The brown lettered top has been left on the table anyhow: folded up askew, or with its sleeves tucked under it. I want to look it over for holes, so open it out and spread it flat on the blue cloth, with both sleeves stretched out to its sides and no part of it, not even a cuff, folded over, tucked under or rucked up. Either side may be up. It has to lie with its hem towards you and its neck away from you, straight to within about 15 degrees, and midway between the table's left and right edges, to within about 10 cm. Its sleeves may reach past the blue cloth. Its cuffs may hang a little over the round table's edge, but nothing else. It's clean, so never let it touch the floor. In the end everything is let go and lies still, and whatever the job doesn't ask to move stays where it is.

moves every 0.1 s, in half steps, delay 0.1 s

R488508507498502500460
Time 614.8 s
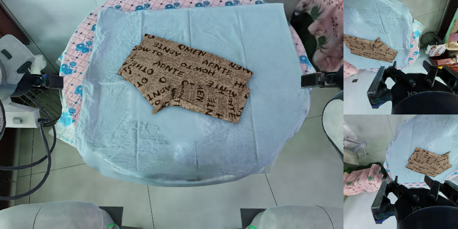C564 R591636339500587549400499501088e575597189 L408636343499587549400498501088e422596193

R479518513496506502460
R457534526494512502460
R440544537492516504471
R428550544490518506486
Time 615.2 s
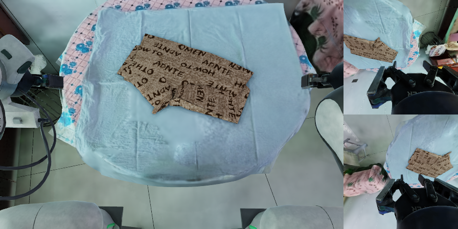C564 R589639340502588547400500504051e574595191 L408636343499587549400498501088e422596193

R422552548490518508500
R420552550491518510500
R418554550491520510500
R434538539493516510500
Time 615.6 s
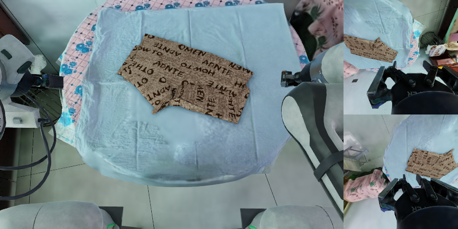C564 R579647346505591542401499513042e572588199 L408636343499587549400498501088e422596193

R434536541493516510500
R430532544491516510500
R422536548491518510500
R432528543493514510500
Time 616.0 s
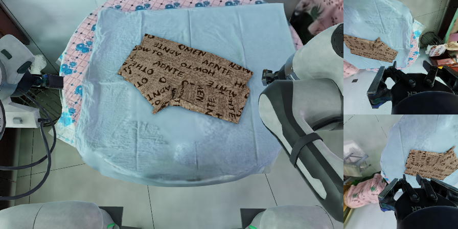C564 R571655350506593537402498521042e571582207 L408636343499587549400498501088e422596193

R430532546493516510500
R428534548491518510500
R422540552491520510500
R436530545492516508500
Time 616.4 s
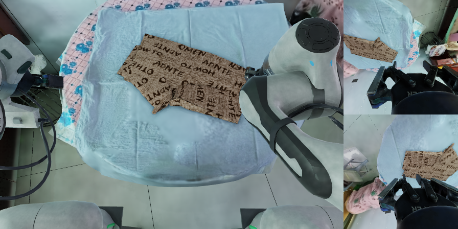C564 R562661355507594532404497528042e569576217 L408636343499587549400498501088e422596193

R436534547490516508500
R438536549491518510500
R431540554491522510500
R442532547492518508500
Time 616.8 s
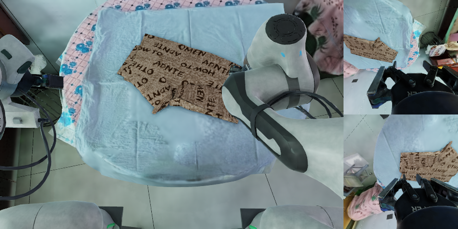C564 R553668359507596527406497534042e568572229 L408636343499587549400498501088e422596193

R438536549490518508500
R436538551490518508500
R431542556490520508500
R446532549492516506500
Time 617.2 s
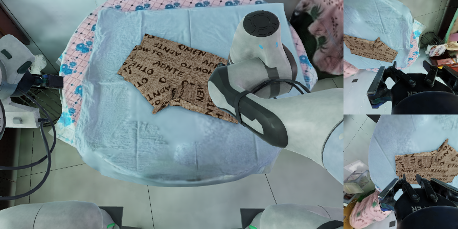C564 R544675364505598522409496542042e566570241 L408636343499587549400498501088e422596193

R446536551492516504500
R445538555492518502500
R437542557492520502500
R446534549494516502500
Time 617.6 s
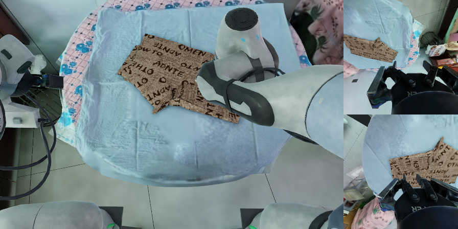C564 R536681369504599516413495549042e566569254 L408636343499587549400498501088e422596193

R444536551492516502500
R445540553490518502500
R437544555490520502500
R448534545490516502500
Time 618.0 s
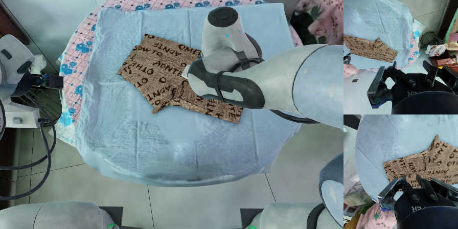C564 R527688374503599513417495556042e567571268 L408636343499587549400498501088e422596193

R446538545488516503500
R442540547488518503500
R432542549488520501500
R442534539490516500500
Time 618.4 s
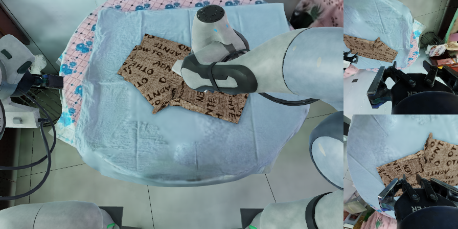C564 R519694380501600507422496563042e569575281 L408636343499587549400498501088e422596193

R444542541490514500500
R448550543492514498500
R446556547492514498500
R458544538494510496500
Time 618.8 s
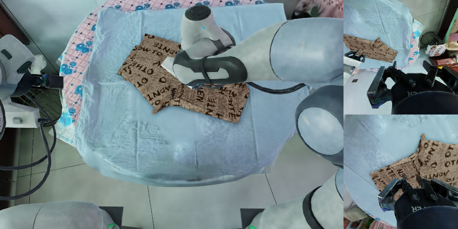C564 R511701384499600503426497568042e568581293 L408636343499587549400498501088e422596193

R464548534496508496500
R473544529498506494500
R477542527500504494500
R479536525500504494500
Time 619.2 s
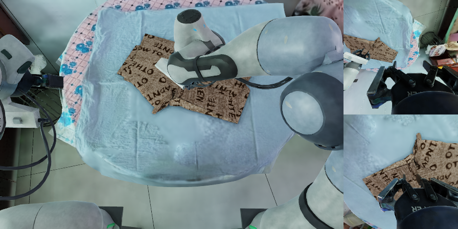C564 R505710388498600500428499570042e566587302 L408636343499587549400498501088e422596193

R481530525502504496500
R485524523
R489518523
R489516521
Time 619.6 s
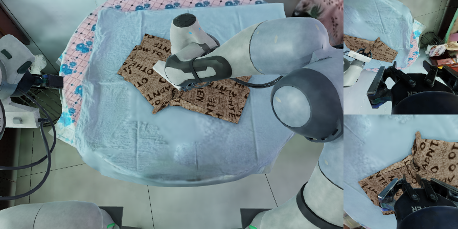C564 R503715389499600498429500570042e565591306 L408636343499587549400498501088e422596193

R489514521504502496500
R487514521
R487516521504504498500
R489512521504504498500
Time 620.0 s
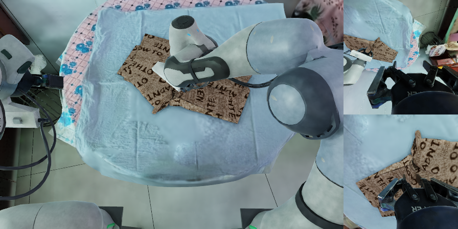C564 R502718389499600498429501570042e564593307 L408636343499587549400498501088e422596193

R493506518504504498500
R495502518506502496500
R495498516506502496500
R495498516506502496500
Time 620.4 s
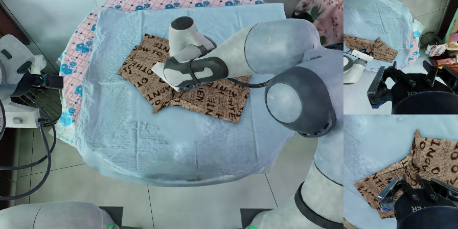C564 R501719390499600498429501570042e564594309 L408636343499587549400498501088e422596193

R495498514506502498500
R497498512
R498500508
R500500504
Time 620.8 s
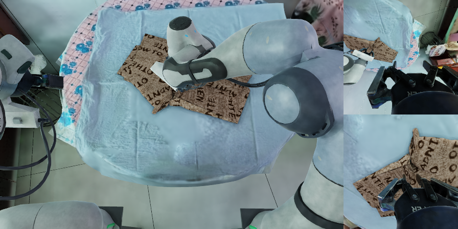C564 R501719391500600500429500571042e563594309 L408636343499587549400498501088e422596193

hold
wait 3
R496506500
R494510498
R492512498
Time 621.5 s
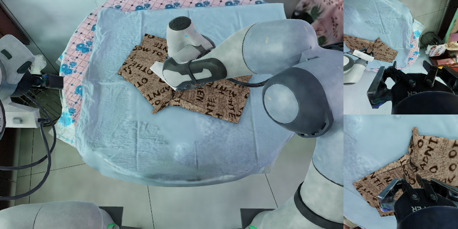C564 R501719392500600500429500571042e563594309 L408636343499587549400498501088e422596193

R492516498
R492516500
R494514500
R496516500
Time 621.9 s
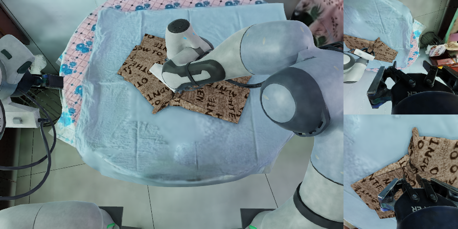C564 R500721391500600500429500571042e562595310 L408636343499587549400498501088e422596193

R498516500
R498516500
R498516502
R498518502
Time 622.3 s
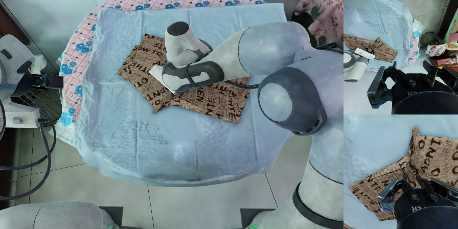C564 R499724391500600500429500571042e561596311 L408636343499587549400498501088e422596193

R500516502
R500518500
R500520498
R500522498
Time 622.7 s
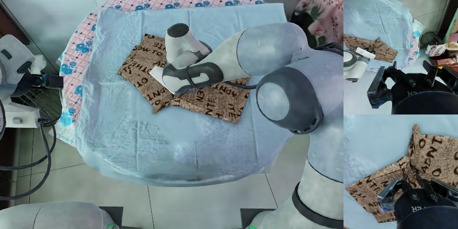C564 R499726392500600501429499571042e561597311 L408636343499587549400498501088e422596193

R500524496
R500528496
R500528494
R500530492
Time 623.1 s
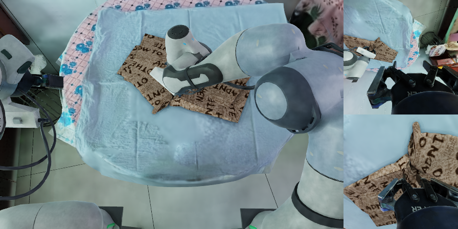C564 R499727392500600501429499571042e561598312 L408636343499587549400498501088e422596193

R500532492
R500500500500500500500
R500500500
hold
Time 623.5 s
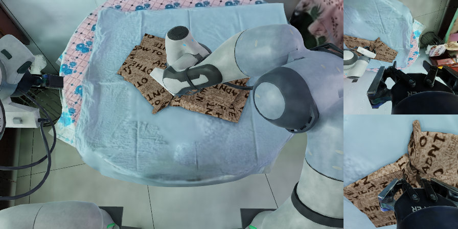C564 R499728393500600502429499571042e560599312 L408636343499587549400498501088e422596193

hold
R502502496500500500460
R502502496500500500460
R502502496500500500460
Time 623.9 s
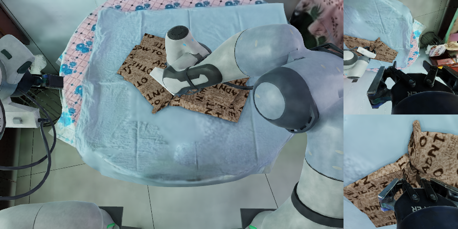C564 R499728393500600502429498571033e560599312 L408636343499587549400498501088e422596193

R502502496500500500475
R502504494498500500490
R504504494498500500490
R504504494498500500490
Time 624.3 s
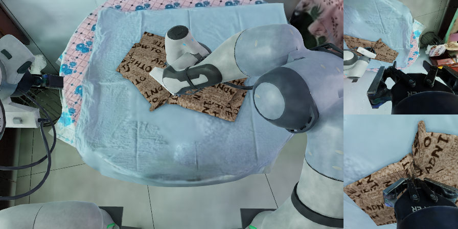C564 R499728393499600502429498571010e560599312 L408636343499587549400498501088e422596193

R504504494
R504504494
R504504494
R504504494
R504504494
R504504494
R504504494
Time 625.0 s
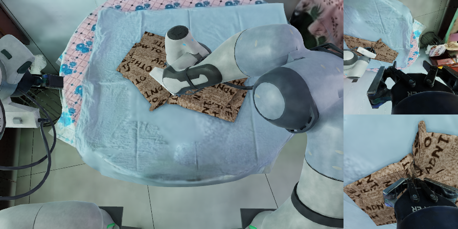C564 R499728393499600502429498571010e560599312 L408636343499587549400498501088e422596193

R504504494
R500500500
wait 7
R502490500
R502480498
R506452496494500504490
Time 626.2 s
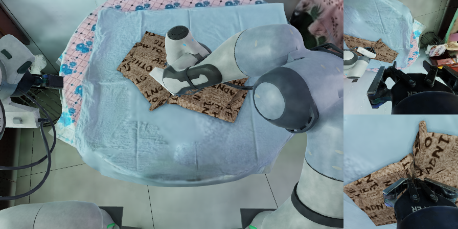C564 R499728393499600502429498571010e561599312 L408636343499587549400498501088e422596193

R510424496492498506490
R516398493490498506491
R520378493490496508491
R527362487490494508491
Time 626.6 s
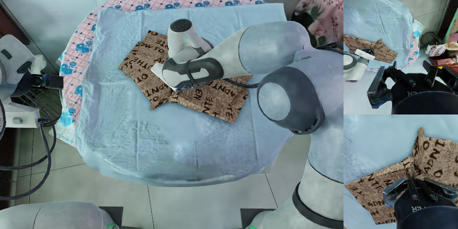C564 R500722393497600497430500571010e562596310 L408636343499587549400498501088e422596193

R533352480491494510491
R545344470491492510491
R552340461493490510491
R564344449494488508491
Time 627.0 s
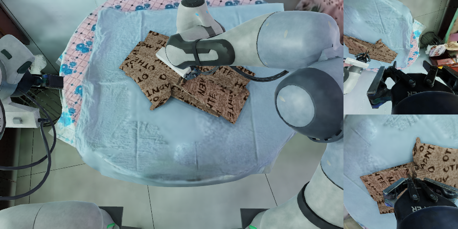C564 R505703391492599491428501570010e567589303 L408636343499587549400498501088e422596193

R571352436496486506491
R580364422498486504491
R586374412500484502491
R593386401502482500491
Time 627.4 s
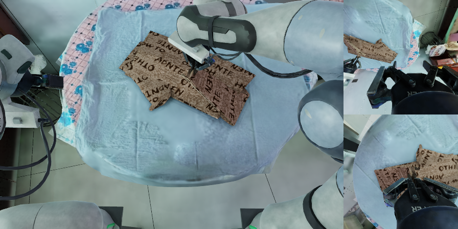C564 R515683385488598486424500565009e570580291 L408636343499587549400498501088e422596193

R599396395504482498491
R593416399506482496491
R587432408508484496491
R582444416508486496491
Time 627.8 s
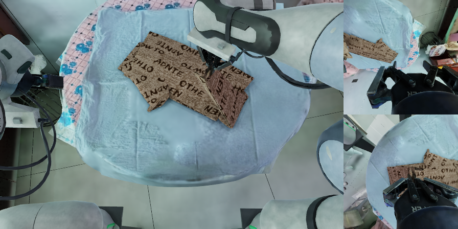C564 R528669373488598484419500559009e570572274 L408636343499587549400498501088e422596193

R559460439508490496491
R559466443506488498491
R565470443506488498491
R577468436506486498491
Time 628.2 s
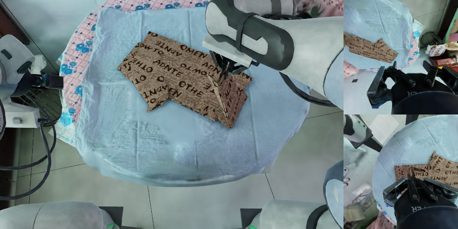C564 R537664365491598485416500554009e568570261 L408636343499587549400498501088e422596193

R561472447506488500491
R565474447506488500491
R571480444506486498491
R581482442506486498491
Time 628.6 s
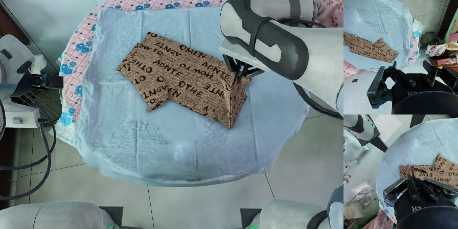C564 R547662359491598484413500550009e568569253 L408636343499587549400498501088e422596193

R566484451506488498491
R570488450506488498491
R574494450506486498491
R585498448506484498491
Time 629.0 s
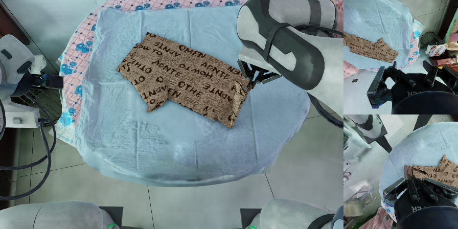C564 R557662354491598484411499545009e567569247 L408636343499587549400498501088e422596193

R570496456504486496491
R574502456506486494491
R580508454506484492491
R592514451507482490491
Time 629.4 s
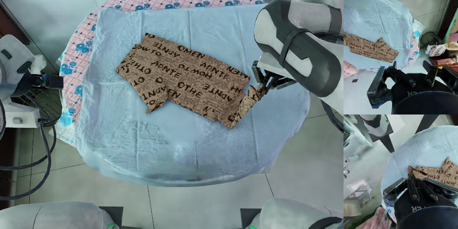C564 R566663349489598484409497541009e567569243 L408636343499587549400498501088e422596193

R578512460507486490491
R580520464507486490491
R584526468507484488491
R596534467507482488491
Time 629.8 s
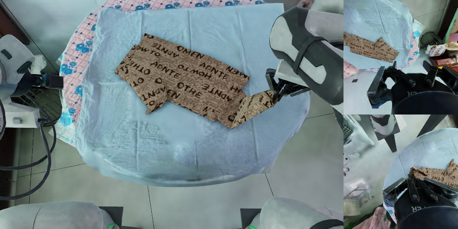C564 R576666344490598484407496536009e567570240 L408636343499587549400498501088e422596193

R579528476507484490491
R577534480507484490491
R579540482507484490491
R587548484507482488491
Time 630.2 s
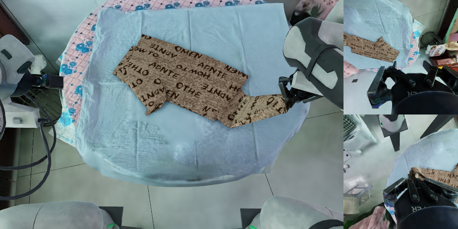C564 R586671341490598484405496531009e568570239 L408636343499587549400498501088e422596193

R573538486505486490491
R574544492503486490491
R576550498501484490491
R584560502501482490491
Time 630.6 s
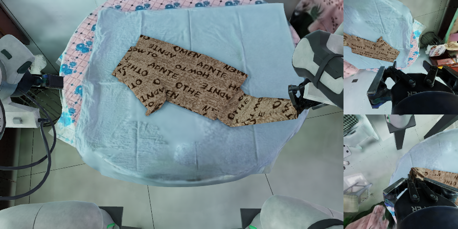C564 R595677338492599485404496527009e569570240 L408636343499587549400498501088e422596193

R570548503502486492491
R568554505502486492491
R571558508502484492491
R577566510501482490491
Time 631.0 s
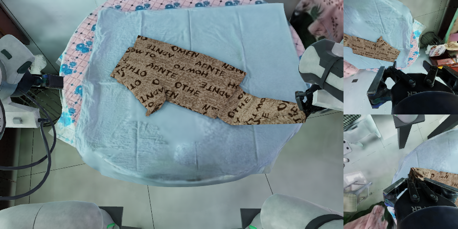C564 R603685339492599485403496523009e572569246 L408636343499587549400498501088e422596193

R563552509501484490491
R563556513502484492491
R563558519502482492491
R569564525504480492491
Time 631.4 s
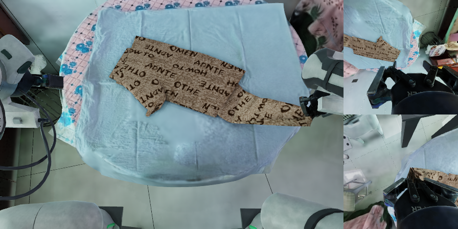C564 R611695340493599485402496518009e576569254 L408636343499587549400498501088e422596193

R557550521502484492491
R559554527504482492491
R562554537506480492491
R566562545508478492491
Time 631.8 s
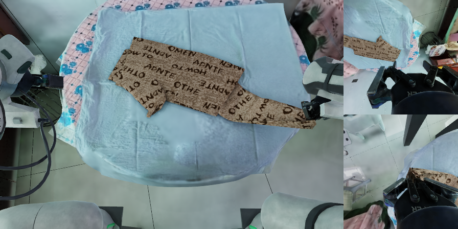C564 R617704341494599486401496514009e581570262 L408636343499587549400498501088e422596193

R556546537506482492491
R556550541506482492491
R557552549508480492491
R559556555510480492491
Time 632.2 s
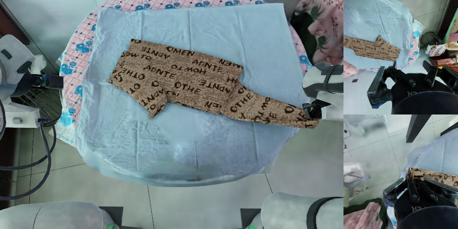C564 R623713346496599489400497508009e586572271 L408636343499587549400498501088e422596193

R548544546508482494491
R544540544506484494491
R538532544506486494491
R536526546506486496491
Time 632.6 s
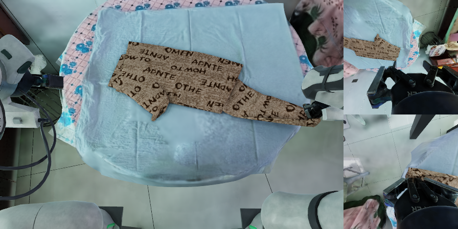C564 R628720351497600492400498502009e590575279 L408636343499587549400498501088e422596193

R532522542506486496491
R530518539506488496491
R526514535506488496491
R521508529506490496491
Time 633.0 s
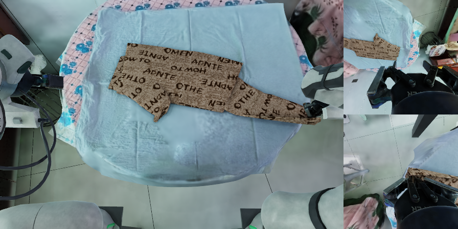C564 R631724355498600493400498499009e592578284 L408636343499587549400498501088e422596193

R519504529506490496491
R517504529506492496491
R520504531506490496491
R520504531506490498491
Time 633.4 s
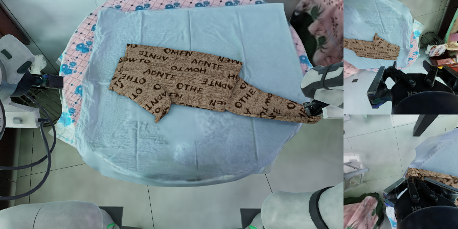C564 R632726356499600494400498497009e594579286 L408636343499587549400498501088e422596193

R517502527506492498491
R513500523506492498491
R511498519506494498491
R509496518506494498491
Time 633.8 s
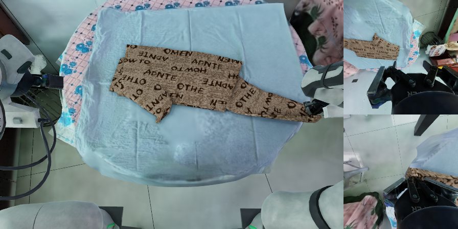C564 R633727358499600494400499496009e594580288 L408636343499587549400498501088e422596193

R509496518504494498491
R509494518504494498491
R507496516504494498491
R505496512
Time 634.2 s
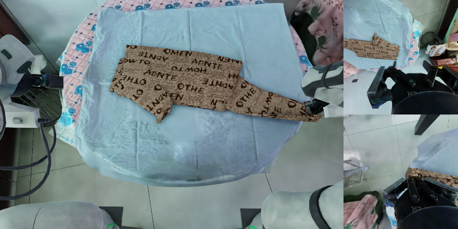C564 R634727359499600495400499495009e595580288 L408636343499587549400498501088e422596193

R502498506
hold
hold
hold
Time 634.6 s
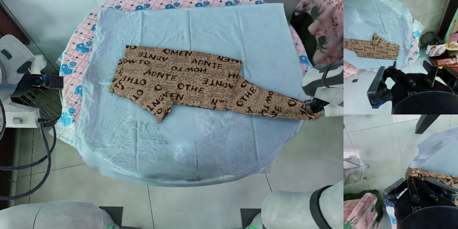C564 R634726360499600497400499494009e595580288 L408636343499587549400498501088e422596193

hold
hold
hold
hold
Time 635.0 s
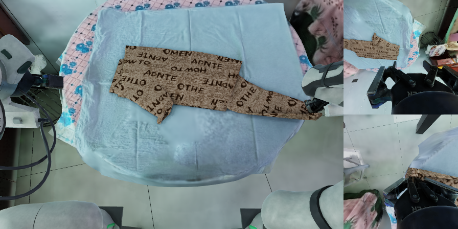C564 R634726360500600497400500493009e595580288 L408636343499587549400498501088e422596193

hold
hold
hold
R498500496500502500515
R498500496500502500515
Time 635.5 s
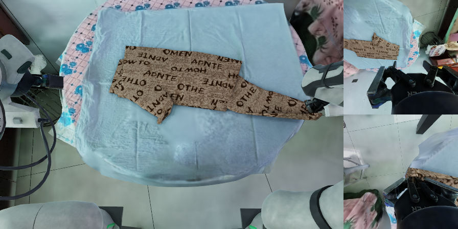C564 R634726360500600497400500492009e595580288 L408636343499587549400498501088e422596193

R498500496500502500515
R498500496500502500505
hold
hold
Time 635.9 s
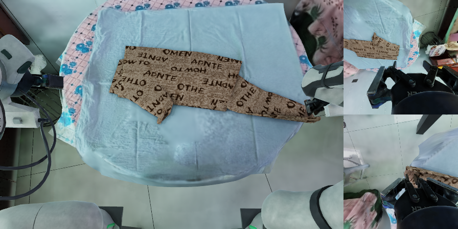C564 R634726360500600496400500492024e595580288 L408636343499587549400498501088e422596193

hold
hold
hold
hold
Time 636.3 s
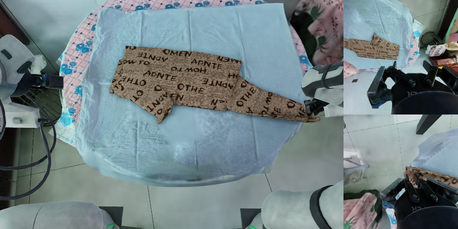C564 R634727360500600496400500493024e595580288 L408636343499587549400498501088e422596193

hold
R498496494
R497496486
R495494472
